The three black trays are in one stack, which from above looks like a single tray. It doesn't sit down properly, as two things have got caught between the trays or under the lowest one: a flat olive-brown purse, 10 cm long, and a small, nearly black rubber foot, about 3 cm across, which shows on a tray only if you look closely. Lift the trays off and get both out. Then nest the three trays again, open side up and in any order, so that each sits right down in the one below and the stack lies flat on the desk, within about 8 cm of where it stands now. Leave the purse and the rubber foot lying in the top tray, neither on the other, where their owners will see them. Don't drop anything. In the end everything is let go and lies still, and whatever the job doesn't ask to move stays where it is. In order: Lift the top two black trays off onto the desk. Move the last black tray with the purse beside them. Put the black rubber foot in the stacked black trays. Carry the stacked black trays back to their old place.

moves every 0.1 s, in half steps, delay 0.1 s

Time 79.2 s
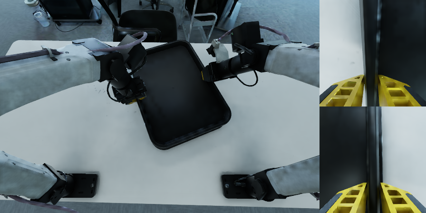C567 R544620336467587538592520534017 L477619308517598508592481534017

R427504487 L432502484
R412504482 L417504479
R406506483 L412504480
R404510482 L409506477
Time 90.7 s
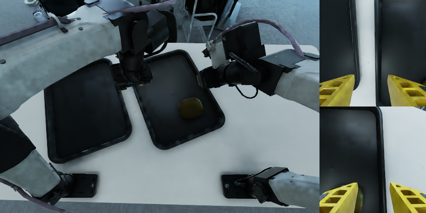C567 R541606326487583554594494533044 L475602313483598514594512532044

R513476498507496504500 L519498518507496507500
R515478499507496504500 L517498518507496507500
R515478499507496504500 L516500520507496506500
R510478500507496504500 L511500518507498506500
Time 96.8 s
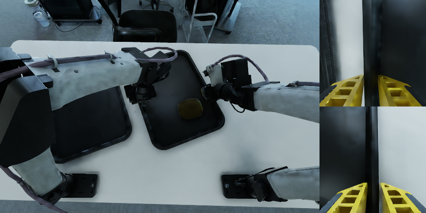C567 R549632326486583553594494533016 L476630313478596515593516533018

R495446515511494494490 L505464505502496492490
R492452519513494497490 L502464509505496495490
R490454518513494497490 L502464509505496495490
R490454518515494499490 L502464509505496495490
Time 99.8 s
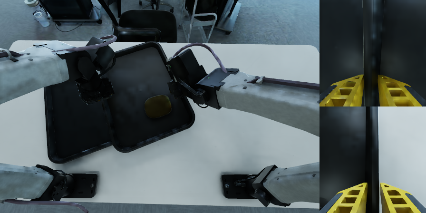C567 R513618325489580559593487535016 L440620310483597515592511537018

R415530477487504502490 L416520481495506503490
R415532479487504502490 L416520481495506503490
R415532479487504502490 L418518483495508503490
R415532479487504502490 L416518483495508503490
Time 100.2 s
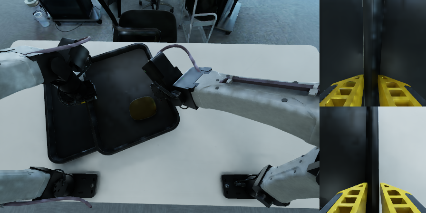C567 R501618323489580558593487536016 L428620308484598514592510537018

R415532477487506502490 L416518483495508503490
R415532477487506502490 L416518481495508503490
R415534477487506502490 L416518481495508503490
R415534477489506502490 L416518483495508503490
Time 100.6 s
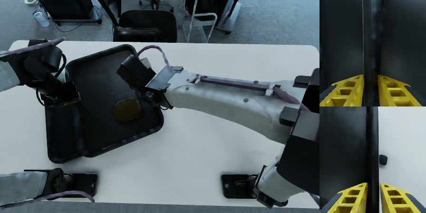C567 R485618321489581558592487536016 L412620306484598513592510537018

R417536477489506502490 L418518483495508503490
R421536478489506502490 L422518482495508503490
R445536481489506502490 L448520485495508503490
R453538482490506500490 L455522489498508502490
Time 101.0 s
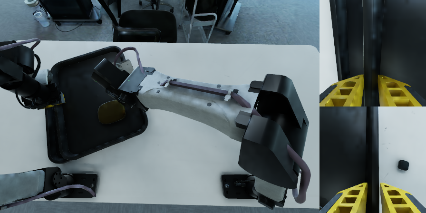C567 R471618319489581557593488536016 L398620305484598513592510537018

R458538483490506500490 L457524489498506502490
R456540485490506500490 L460524488496506501490
R463544482488506500490 L466526487494506501490
R470544486488506500490 L473528490494506501490
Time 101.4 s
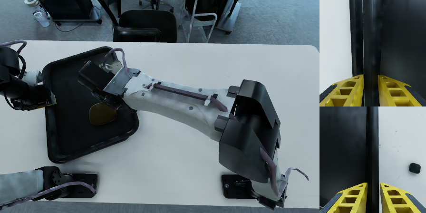C567 R464618318488581557593488536016 L391620304484598514592510537018

R478544487490506500490 L479530492494506501490
R482544488490506498490 L483530494494506499490
R484542489490506498490 L485530493494506499490
R482544488490506498490 L485530495494506499490
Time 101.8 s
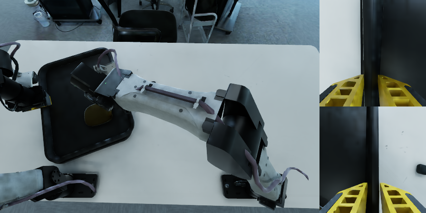C567 R461618318488582557593488536016 L388621303483598514592511536018

R482542488490506500490 L485528495494506499490
R486542487490506498490 L491528496494506499490
R492540488492506498490 L496526497494506499490
R498540491492506500490 L498524498494506499490
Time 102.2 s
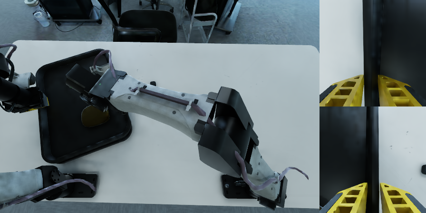C567 R458619317488582556593488536016 L385621302483598513592511536018

R500540492492506498490 L500524498496504499490
R500540492492506498490 L500524498496506499490
R500540492492506498490 L500524498494506499490
R502534492492504498490 L503522495494504499490
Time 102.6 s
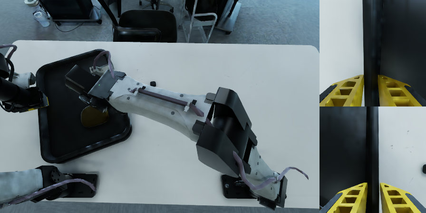C567 R457620317489582556593489535016 L384622303483598514593511536018

R503528495494502499490 L504516493
R503520496 L506510493
R504514499 L505506495
R504512499 L505504497
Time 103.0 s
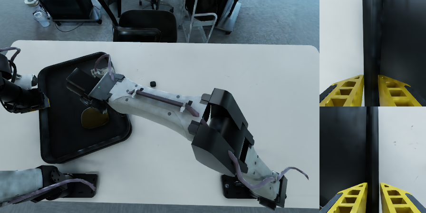C567 R457623316489583554593490535016 L384624303482598512593513534018

R506508501 L504502499
R506506501 L504502499
R506506501 L504502499
R506506501 L504502499
R506506501 L504500499
R506506501 L504500501
R506504501
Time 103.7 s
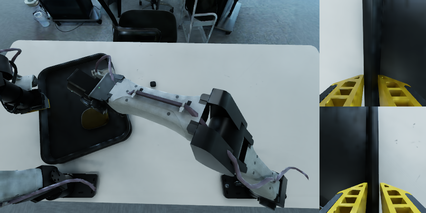C567 R457623315489584553593490535016 L383624302482598511593513534018

R505504503 L504500501
R505502503 L504500501
R505500503 L504498501
R504500503 L504498503
R504500503 L504498503
R504498503
R504498503
R504498503
R504498503
R504500503
R504498503
R504510503 L502508502
R504518503 L502516502
R502520502 L502520500
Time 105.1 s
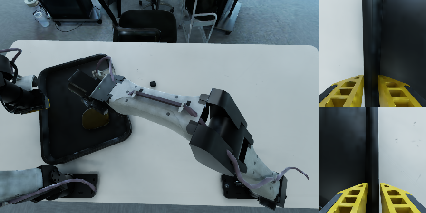C567 R457625315489584553593490534016 L384625302482598512593513534017

R504520501 L502522498
R502520502 L500522500
R500524502 L500524500
R500524502 L500524498
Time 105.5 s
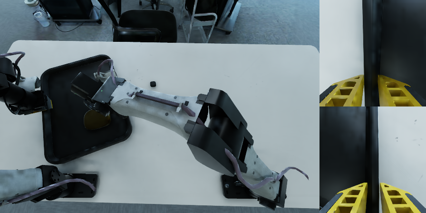C567 R458627316490584554593490534016 L384627302484598512593511534017

R498528502 L498524498
R498522502 L496518497
R498518500 L497514495
R498516500 L497512495
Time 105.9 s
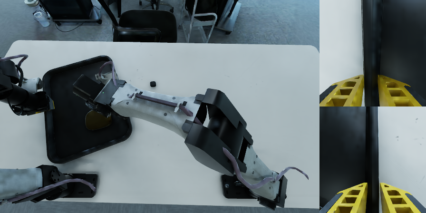C567 R458628316490583555594489534016 L384629303484598513593511534017

R498516500 L497510495
R498516500 L497510495
R498516500 L497512495
R498516500 L497510495
R498512498 L499510496
R500506498 L499508496
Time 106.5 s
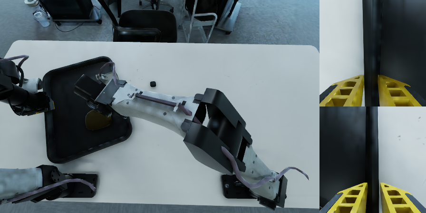C567 R457630316489584554593490534016 L384630303483598513593511534017

R500504498 L501506496
L501504496
L501504496
L501502496
L501502496
L501502496
L501502496
L501502496
L501502496
L501502496
L501502496
R500500498500500498540 L501502496498500500525
R500502498500500498540 L501502496498500500525
R500498502500504502527 L498502498498498500518
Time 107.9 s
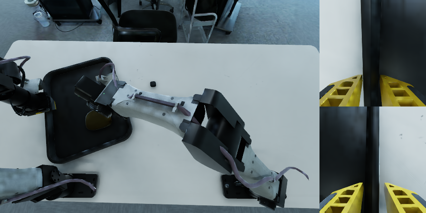C567 R457631315490584554592487536040 L385631303483598512594512533031

R498494508496508507500 L490494498
R500494508496508509500 L490494500
R498494508496508509500 L490494500
R500496508496508509500 L492494500
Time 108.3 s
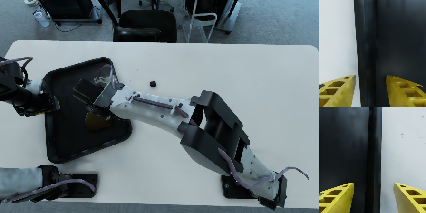C567 R457631315491584554592486537054 L385631302484598511594512533040

R499480506496506507500 L496488501
R495466503499504506500 L496480501
R493442505 L497468505
R488420508505502507500 L496456511505498503500
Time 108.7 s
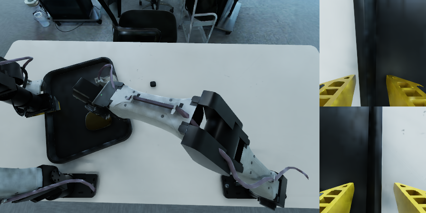C567 R458630313491585551592487537054 L386631301485598509594511533040

R488408510505502507500 L494444519509500504500
R490404510507504507500 L493434523511500504500
R504412511507504507500 L495430524513500505500
R518426512505504507500 L495430524513500505500
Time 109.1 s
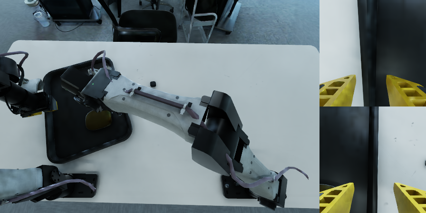C567 R457619313491586551593488536054 L386627300486599507594511533040

R545430507501502504500 L496432520511500504500
R560414506502502509500 L496432520511500504500
R579402512502502511500 L495434515512500500500
R582398519503502513500 L493436513511500498500
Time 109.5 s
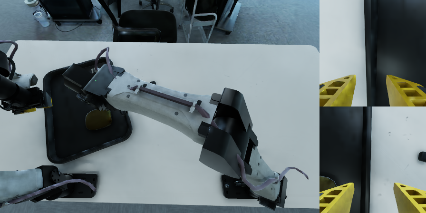C567 R463617312493588547592488536054 L386620300486599506594511533040

R587410516503502513500 L492440509512500492500
R586426509502500511500 L487442503511502488500
R589436506500498508500 L482446498512502482500
R589436506500498508500 L482448498512504480500
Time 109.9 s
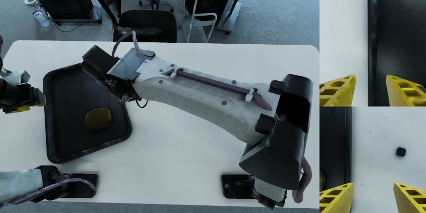C567 R476609313491589545594492534054 L386614299492600505593505535040

R589438506500498508500 L484456497510506480500
R587438505502498509500 L486462497511508478500
R587440505502496509500 L486470497509508477500
R585444505503496507500 L486476497507508477500
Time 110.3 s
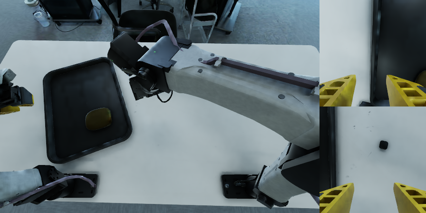C567 R488606313490591541594495534054 L383608296502600507593495537040

R560452504505496507500 L491480504508510483500
R553456503505496507500 L491482506509508487500
R551462498503496505500 L491482504509508487500
R555460501503498505500 L487482502509506487500
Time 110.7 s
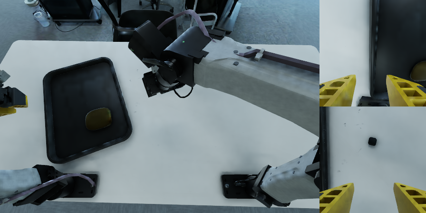C567 R498602314489592538594498534054 L382607294514599506592484535040

R551458502505498505500 L487484502508506489500
R543462499505498505500 L491484504508506491500
R540466496505496503500 L493486505507504493500
R536468495505498503500 L491486506507504495500
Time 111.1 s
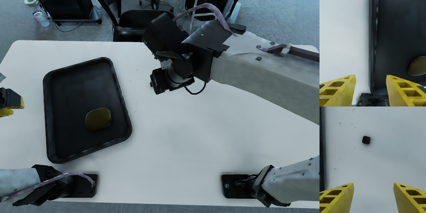C567 R504600314487592537594500534054 L381606293521598506591479535040

R535468497 L491486504507504495500
R535468497 L491486506507504495500
R537468497504498501500 L491488504507504495500
R531470498 L493488507507504497500
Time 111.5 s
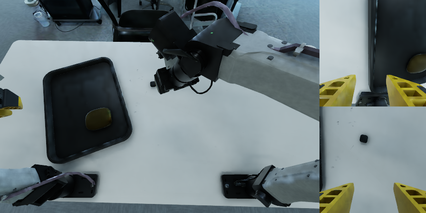C567 R507600314487592536594500534054 L381605292524597506591476534040

R525470499505498503500 L493488507506502499500
R518468500507498504500 L492488509506502501500
R516468499509500504500 L492490509506502501500
R516468499509500504500 L494490507506502501500
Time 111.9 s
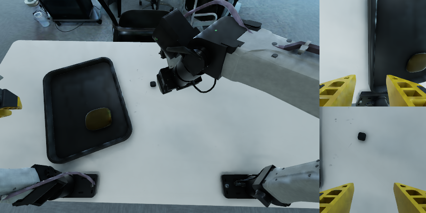C567 R508600314487593535594500535054 L380605292524597506591475534040

R518468500509500504500 L494490507506502499500
R514474501508500502500 L495492505
R508486502 L497494504
R504500503
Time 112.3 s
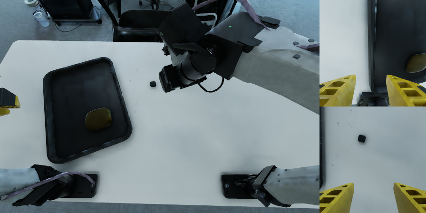C567 R510596314485591538594501535054 L380604293524597509591474533040

R504502503
R504502503
R504502501
hold
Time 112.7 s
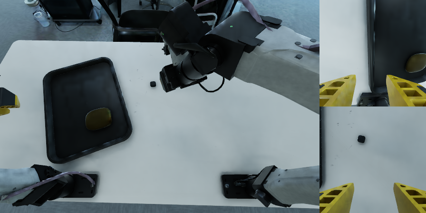C567 R510596314485591538594501535054 L380604293525596509591474532040

hold
hold
hold
R492510509504502501500
R484518517507506504500
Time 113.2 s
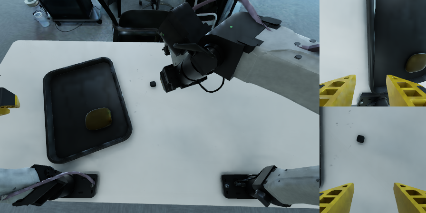C567 R510596314486591539594500535054 L380604293525596509591474532040

R474530527511510504500
R469542530512512502500
R464558536512516500500
R458572534511516498500
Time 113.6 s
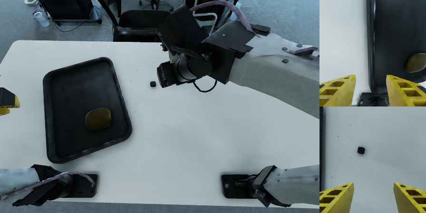C567 R507597320484586548595501530054 L380604293525596509591474532040

R454576534513518498500
R454574536515518499500
R458572534514520501500
R460574535514520501500
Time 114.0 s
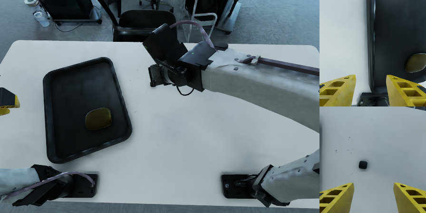C567 R500606328486580558597501523054 L380604293525596509591474532040

R461578531513518498500
R461582529513518498500
R464584525513516498500
R467578524510514500500
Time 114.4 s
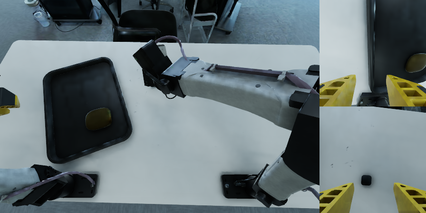C567 R495614334489575566599501515054 L380604293525596509591474532040

R477560512506510499500
R483556505504506499500
R482548500
R485558493
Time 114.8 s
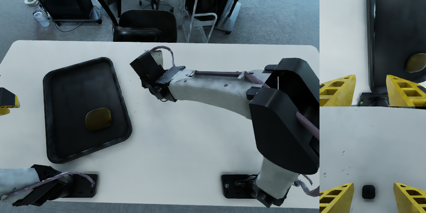C567 R492623339492570571600501510054 L380604293525596509591474532040

R488564487
R491560486495502497500
R488550487
R488546487
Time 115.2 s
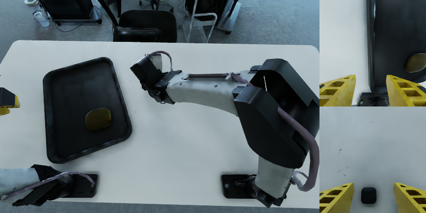C567 R492628339493570571600501509054 L380604293525596509591474532040

R488546487
R491548486
R491550486
R491544486
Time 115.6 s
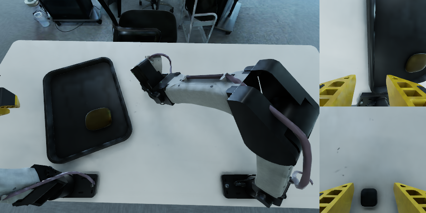C567 R491630340493569572600501508054 L380604293525596509591474532040

R491538486
R489532485
R488530487
R488530487
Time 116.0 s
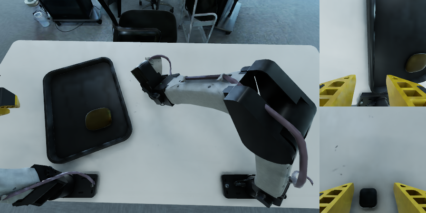C567 R492632340494570571600501508054 L380604293525596509591474532040

R492526488
R495512495
hold
hold
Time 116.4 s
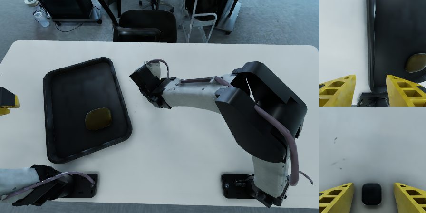C567 R490635338494571570600500508054 L380604293525596509591474532040

hold
R500500500500498500461
R500500500500498500461
R500500500500498498481
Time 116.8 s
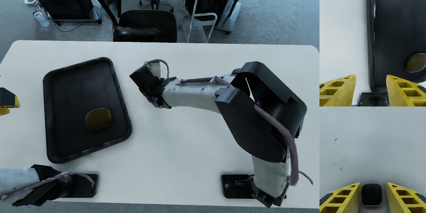C567 R490635338494571571600501508030 L380604293525596509591474532040

R500502498500498498491
R500502498500500498491
R500502498500500498491
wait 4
R500486500
R500472500
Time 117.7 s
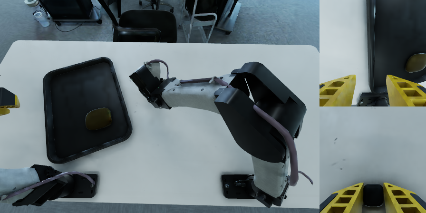C567 R490635338494570571600500508025 L380604293525596509591474532040

R500448502
R497422504
R491402504503498507490
R479384512508496512490
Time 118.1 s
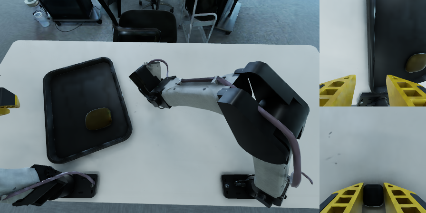C567 R493635336499574568600495508025 L380604293525596509591474532040

R458376516511490517490
R444380513513486517490
R423398505511476517490
R411412496507468514490
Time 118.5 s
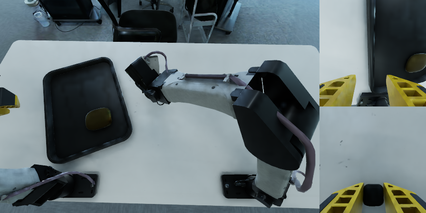C567 R490627336496573568599495512025 L380604293525596509591474532040

R402424492505464513490
R398438491504460511490
R398456489502460509490
R401476486501458506490
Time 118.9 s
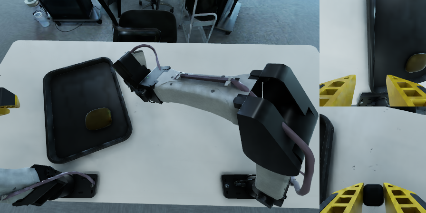C567 R478620335483571569597498526025 L380604293525596509591473532040

R402486482499458504490
R401484484499458506490
R397476485501458506490
R399474484499458506490
